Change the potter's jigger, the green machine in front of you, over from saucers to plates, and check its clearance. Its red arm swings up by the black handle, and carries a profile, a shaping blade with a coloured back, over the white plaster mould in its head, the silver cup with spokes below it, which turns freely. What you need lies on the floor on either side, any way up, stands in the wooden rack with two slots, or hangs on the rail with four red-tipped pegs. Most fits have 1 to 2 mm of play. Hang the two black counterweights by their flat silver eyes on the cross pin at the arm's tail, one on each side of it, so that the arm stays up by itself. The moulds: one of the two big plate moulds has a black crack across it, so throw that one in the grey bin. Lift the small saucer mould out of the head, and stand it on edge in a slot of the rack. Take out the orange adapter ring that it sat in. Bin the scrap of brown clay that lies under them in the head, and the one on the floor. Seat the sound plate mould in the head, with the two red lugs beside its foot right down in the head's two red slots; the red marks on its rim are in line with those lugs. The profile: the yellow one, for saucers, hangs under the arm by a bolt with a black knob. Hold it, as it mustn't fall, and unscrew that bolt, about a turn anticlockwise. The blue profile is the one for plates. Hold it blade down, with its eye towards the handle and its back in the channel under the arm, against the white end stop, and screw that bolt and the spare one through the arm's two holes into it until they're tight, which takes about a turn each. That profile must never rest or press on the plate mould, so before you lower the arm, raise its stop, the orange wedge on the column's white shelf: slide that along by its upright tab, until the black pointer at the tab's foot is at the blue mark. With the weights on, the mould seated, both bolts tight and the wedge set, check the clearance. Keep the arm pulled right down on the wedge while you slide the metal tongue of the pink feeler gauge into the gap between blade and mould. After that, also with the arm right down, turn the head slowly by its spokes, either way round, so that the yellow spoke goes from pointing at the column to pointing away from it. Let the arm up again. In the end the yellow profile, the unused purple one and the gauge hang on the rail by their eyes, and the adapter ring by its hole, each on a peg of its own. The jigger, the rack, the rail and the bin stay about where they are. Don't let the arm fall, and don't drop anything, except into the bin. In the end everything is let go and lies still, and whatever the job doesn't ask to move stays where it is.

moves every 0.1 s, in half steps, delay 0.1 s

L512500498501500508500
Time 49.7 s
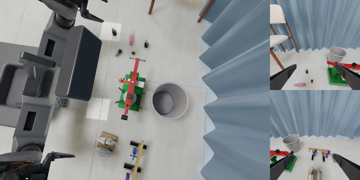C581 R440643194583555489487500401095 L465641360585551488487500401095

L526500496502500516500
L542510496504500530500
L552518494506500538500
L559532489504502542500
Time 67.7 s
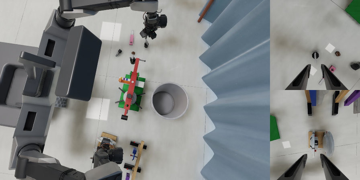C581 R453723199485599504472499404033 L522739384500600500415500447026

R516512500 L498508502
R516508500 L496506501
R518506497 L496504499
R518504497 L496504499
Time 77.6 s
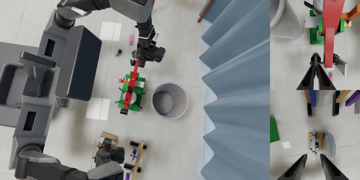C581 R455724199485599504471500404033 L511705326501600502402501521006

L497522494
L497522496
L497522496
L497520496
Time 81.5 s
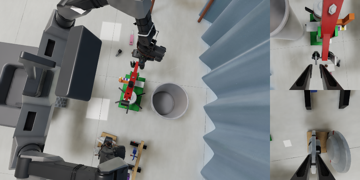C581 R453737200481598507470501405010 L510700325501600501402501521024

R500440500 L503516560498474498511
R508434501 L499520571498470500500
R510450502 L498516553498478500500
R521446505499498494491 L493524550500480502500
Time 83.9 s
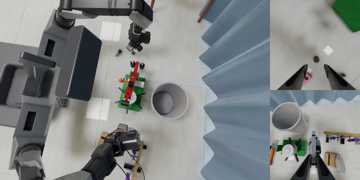C581 R489680223522597508484512402010 L497751367500600500424500435040

R553454543501492482491 L486536512500490500500
R556462546501490482491 L489524508500494500500
R556472548501490482491 L492512503
R556478550501492480491 L498504500
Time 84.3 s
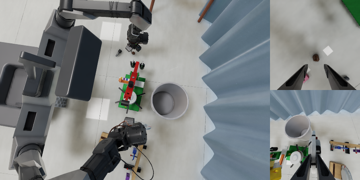C581 R500672231534593510491514401010 L495756369500600500428500431040

R533486531500494488491
R533492533498494488491
R546492539498492484491
R558492552499490480491
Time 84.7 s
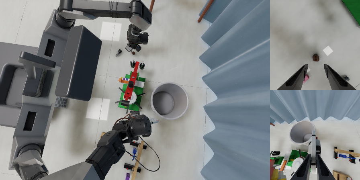C581 R509670238543589511497514401010 L495756369500600500428500431040

R554502552497490482491
R554508552497490482491
R552512553495490483491
R551518553495492483491
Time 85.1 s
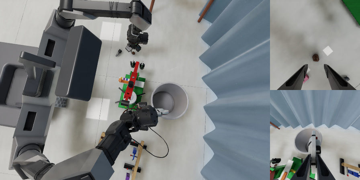C581 R520671248554583513507511401010 L495756369500600500428500431040

R551520553495492483491
R550522551493490483491
R546524548494490485491
R539522541494494489491
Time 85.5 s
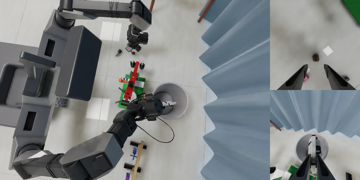C581 R531675259564576514515505401010 L495756369500600500428500431040

R529518534495494491491
R525512529497494492491
R519506519499496494491
R519500515
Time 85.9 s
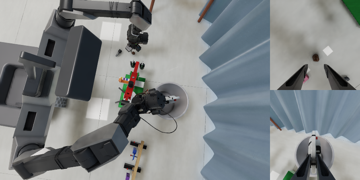C581 R535680264567573514519501402010 L495756369500600500428500431040

R518498511499498494491
R516496512497498494491
R512498510
R512496512499498496491
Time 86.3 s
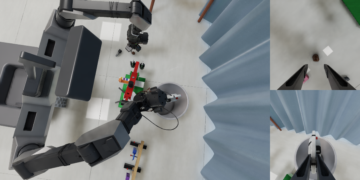C581 R538681266568572514520500402010 L495756369500600500428500431040

R512498510
R511496508499498496491
R507492505
R504490501
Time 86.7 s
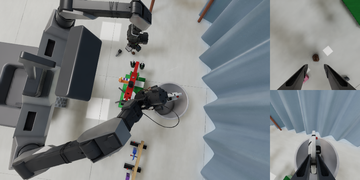C581 R539682268569571514522498402010 L495756369500600500428500431040

R506486499
R506486499
R506486499
R506486499
R504488499
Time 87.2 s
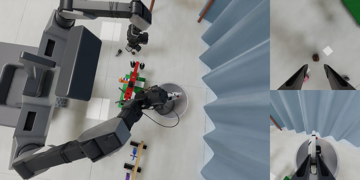C581 R539682268569571514522498402010 L495756369500600500428500431040

R502492498
R502494500
hold
hold
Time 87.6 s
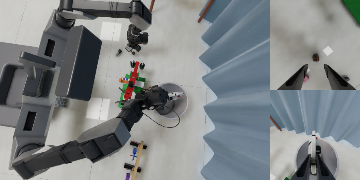C581 R540681268569570514522498402010 L495756369500600500428500431040

hold
L498508498500494502500
L497514494498486502500
L497522496500478502500
L494528499500474502500
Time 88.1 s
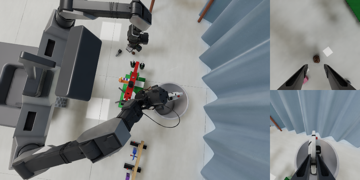C581 R540681268569571514522498402010 L496758369500600500433500426040

L494534499500482502500
L494536499500492502500
L495532497500494502500
L493520497
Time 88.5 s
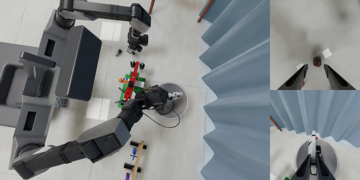C581 R540681268569571514522498402010 L496764369500600500442500419040

L493516497
L495516497
L495516497
L495516497
